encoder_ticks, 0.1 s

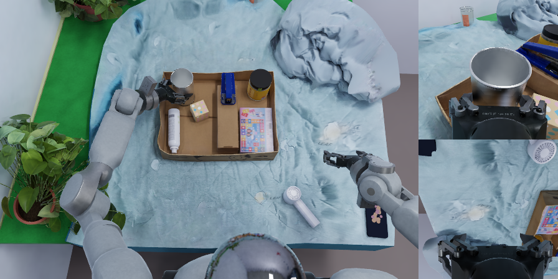R joints 14 -3 -66 131 -67 29 -43, 433 -359 214, 61 0 -79, 0 100 0, 101. L joints 19 -57 18 -50 -33 19 38, 746 158 87, 57 -59 -57, -71 -70 1, 82. Camera 4 60 1302, 40 0 -92, 1 -100 0
2206,2018,1301,3536,1283,2382,1556,101,2265,1400,2250,1483,1673,2267,2476,82

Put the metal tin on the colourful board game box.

2206,2017,1302,3536,1283,2383,1557,102,2257,1427,2255,1415,1690,2302,2460,72
